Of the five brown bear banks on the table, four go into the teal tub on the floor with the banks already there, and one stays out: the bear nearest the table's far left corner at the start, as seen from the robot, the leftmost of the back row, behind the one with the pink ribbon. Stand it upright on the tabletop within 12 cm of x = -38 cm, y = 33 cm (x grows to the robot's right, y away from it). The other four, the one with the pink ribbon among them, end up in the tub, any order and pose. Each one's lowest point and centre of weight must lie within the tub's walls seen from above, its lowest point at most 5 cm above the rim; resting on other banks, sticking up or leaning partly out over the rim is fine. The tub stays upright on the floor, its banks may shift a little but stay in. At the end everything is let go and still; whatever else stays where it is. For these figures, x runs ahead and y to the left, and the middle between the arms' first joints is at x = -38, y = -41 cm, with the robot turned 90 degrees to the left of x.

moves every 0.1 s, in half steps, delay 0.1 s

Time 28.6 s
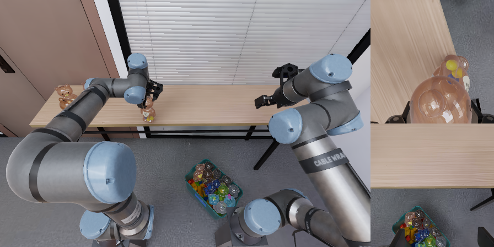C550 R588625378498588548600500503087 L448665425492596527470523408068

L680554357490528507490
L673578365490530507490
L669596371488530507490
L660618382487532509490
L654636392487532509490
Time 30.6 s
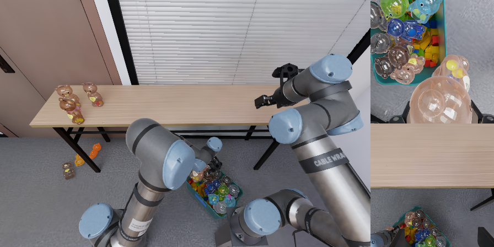C550 R588625378498588548600500503087 L531759371487599508422495438068

L591654489
L572620494
L556592497
L538560500
L524536501
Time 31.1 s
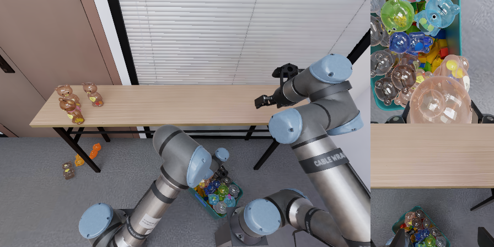C550 R588625378498588548600500503087 L544781369486599507421494439068

L514520503
L508508502
L504504502
hold
hold
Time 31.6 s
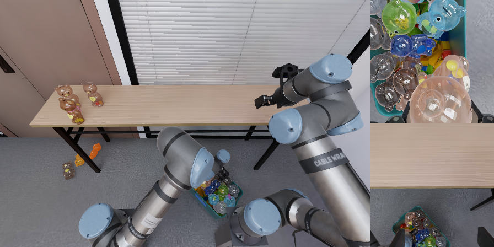C550 R588625378498588548600500503087 L546784369487599507421494439068

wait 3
L500508500
L500520498
L502548496
L504576494
L506606492
L507628490502502500490
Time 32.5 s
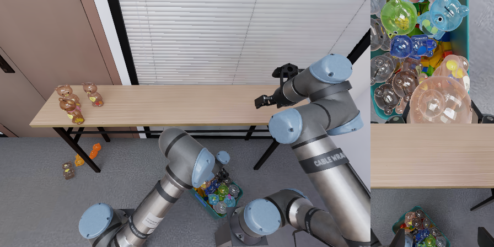C550 R588625378498588548600500503087 L546787369487599508421494439068

L505640490
L505644490
L503638490
L503632490
L501620490
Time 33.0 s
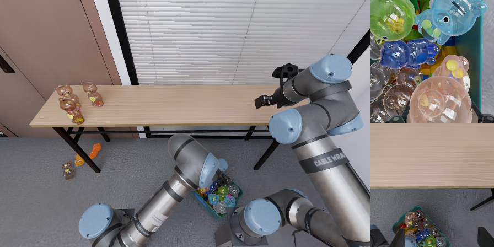C550 R588625378498588548600500503087 L547809368487599508420495440068

L500610492
L500596492
L500584494
L500570494
L500558496
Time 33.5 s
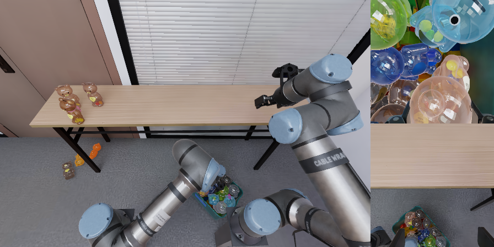C550 R588625378498588548600500503087 L547825366487599509420495440068

L500544496
L500534496
L500522498500500498514
L500514498500500498514
L500508498500500498514
